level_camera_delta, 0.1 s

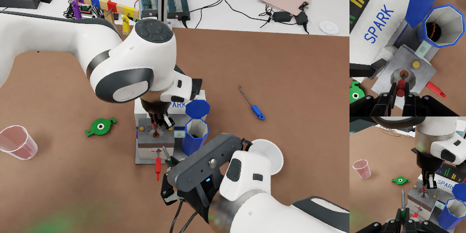R 28 509 172, -44 67 60, 80 0 60, 10. L -11 649 345, 1 100 1, 60 0 -80, 18. Camera 848, 6 87 49, 100 -7 0

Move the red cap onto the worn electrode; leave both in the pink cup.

R500500500500500500490 L499513500500500500483
